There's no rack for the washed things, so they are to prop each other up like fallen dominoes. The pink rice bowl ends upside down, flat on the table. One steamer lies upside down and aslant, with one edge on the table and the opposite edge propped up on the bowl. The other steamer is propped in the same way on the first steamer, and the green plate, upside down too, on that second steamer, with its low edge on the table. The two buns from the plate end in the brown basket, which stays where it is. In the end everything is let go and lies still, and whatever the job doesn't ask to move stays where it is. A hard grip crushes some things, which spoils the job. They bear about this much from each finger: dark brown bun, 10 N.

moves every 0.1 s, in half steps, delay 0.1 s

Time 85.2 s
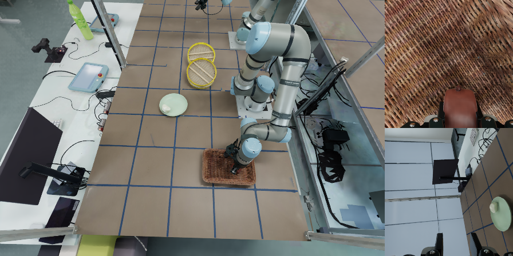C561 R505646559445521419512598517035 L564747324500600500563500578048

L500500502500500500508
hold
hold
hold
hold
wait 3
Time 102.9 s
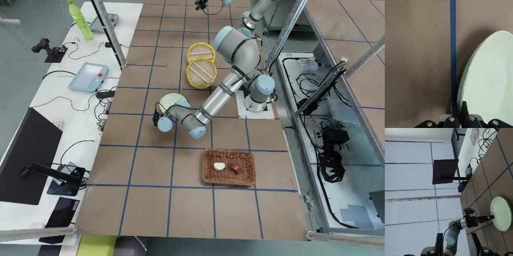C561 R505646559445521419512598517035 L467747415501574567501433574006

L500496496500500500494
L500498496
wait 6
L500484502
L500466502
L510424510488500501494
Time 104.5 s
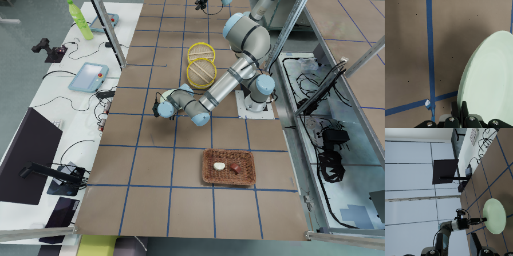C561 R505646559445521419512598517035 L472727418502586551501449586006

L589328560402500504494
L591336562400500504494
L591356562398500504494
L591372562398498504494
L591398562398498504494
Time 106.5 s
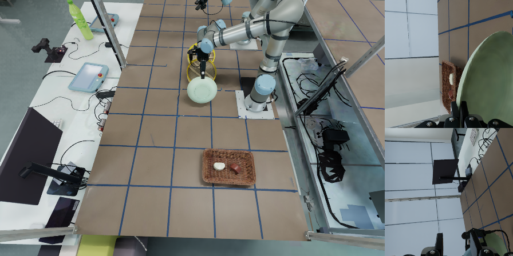C561 R505646559445521419512598517035 L516695449499537407501593537006

hold
hold
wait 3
L502512502
L502524504
L502544508
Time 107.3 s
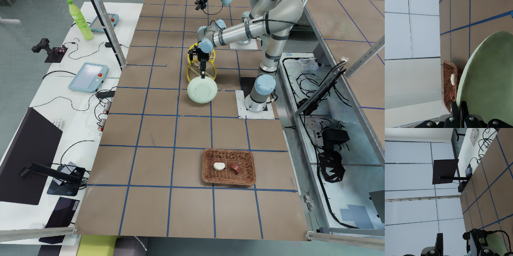C561 R505646559445521419512598517035 L516696449498536407501593536006

L504560510
L504562510
L502558508
L502546506
L502534502
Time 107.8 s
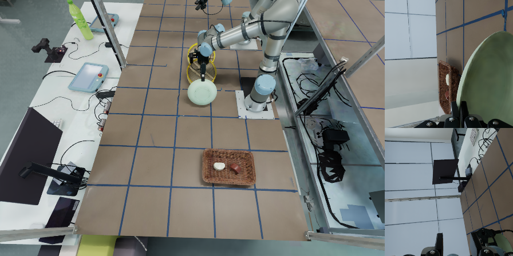C561 R505646559445521419512598517035 L516703451498536407501593536006

L500522502
L500514500
L500508500502498500514
L500504498504498500510
L500508504506500500510
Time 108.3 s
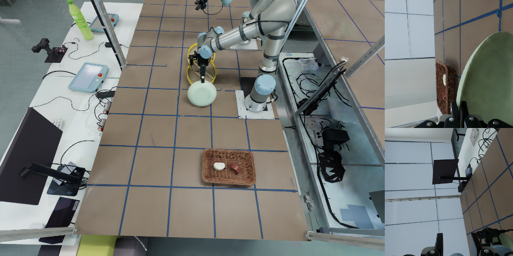C561 R505646559445521419512598517035 L516706451498536407501593536006

L500512510508500500510
L501516520510500500508
L501520530512500501508
L502526542516500501516
L500532552520500501516
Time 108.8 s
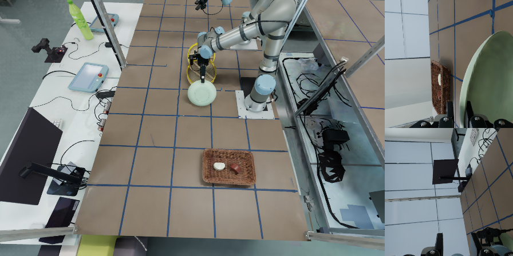C561 R505646559445521419512598517035 L517708453498541409501591541024

L500538556524500499518
L501544558528500499518
L501550558532500499522
L498554556536500500521
L500558550538500500524
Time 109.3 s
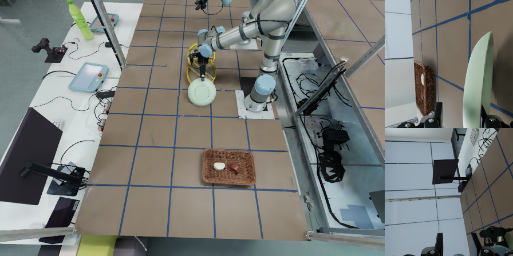C561 R505646559445521419512598517035 L517715461499553415501585553042

L500562544540500500523
L500560536542500500525
L499560528542500500524
L499556526540500500513
L499552526538500500512
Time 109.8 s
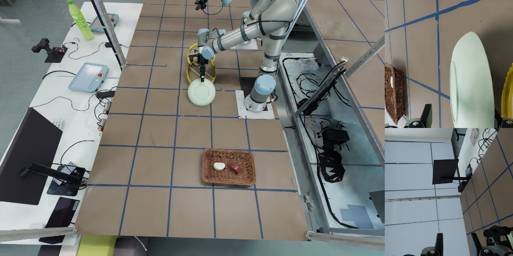C561 R505646559445521419512598517035 L517725468499571429501571571077

L499544526532500499500
L499538526528500499500
L499528522520500499500
L499520520516500499500
L499510518510500502500
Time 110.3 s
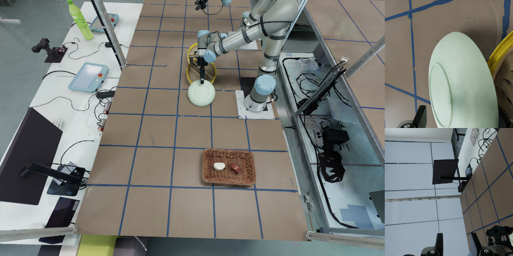C561 R505646559445521419512598517035 L517730471499579439502561579077

L501504518506500502500
L501498520
L501494524
L499492520
L499494514
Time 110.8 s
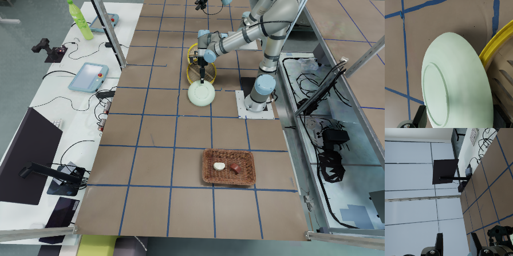C561 R505646559445521419512598517035 L517730474499581441502559581077

L498496508
L500498504
hold
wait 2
L498486508
L499474516
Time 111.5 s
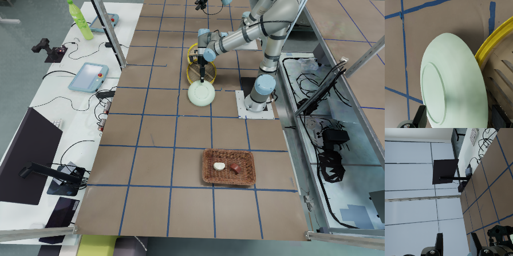C561 R505646559445521419512598517035 L517730475499581441502559581077

L505440526506500500500
L510406536510500500500
L527372523528500499512
L542348506542500498512
L554340490554500500512
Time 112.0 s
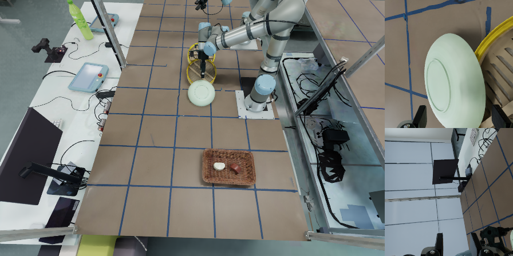C561 R505646559445521419512598517035 L519718479499585447502553585077

L561338477560500499512
L557356473558500499500
L553374474552500500500
L541404480540500500500
L531428485530500501500
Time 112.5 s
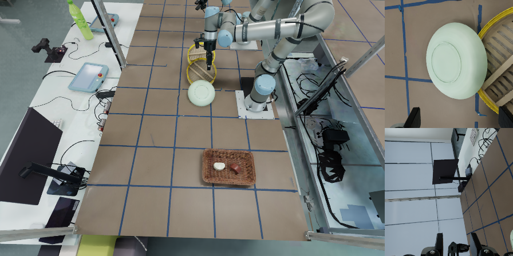C561 R505646559445521419512598517035 L527696475500596473502527596089

L520454491520500501500
L512472493512500501500
L506486496
L502492498
L500496498
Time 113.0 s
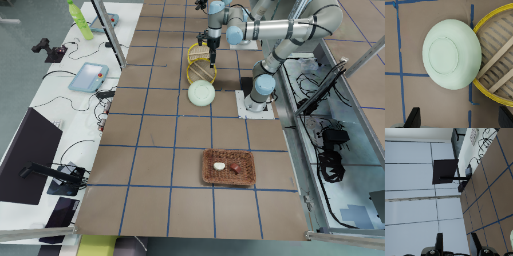C561 R505646559445521419512598517035 L529691474500598481502519598089

hold
hold
hold
hold
hold
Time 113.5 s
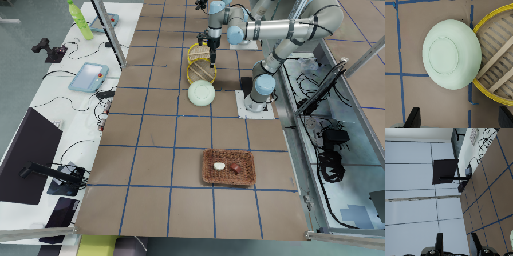C561 R505646559445521419512598517035 L529690474500598482502518598089

hold
hold
hold
hold
hold
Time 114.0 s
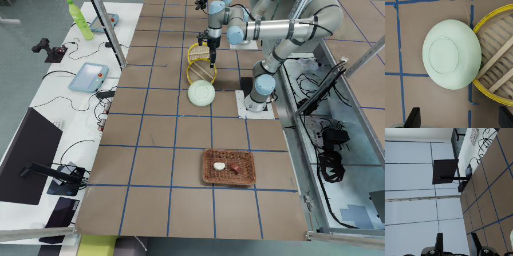C561 R505646559445521419512598517035 L529690474500598482502518598089

hold
hold
hold
hold
hold
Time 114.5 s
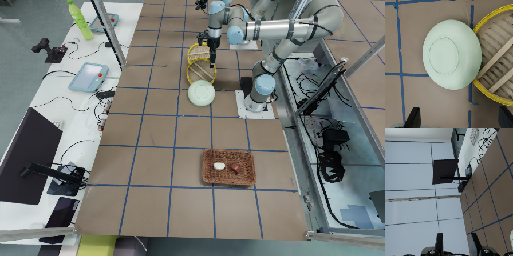C561 R505646559445521419512598517035 L529690474500598482501518598089

done
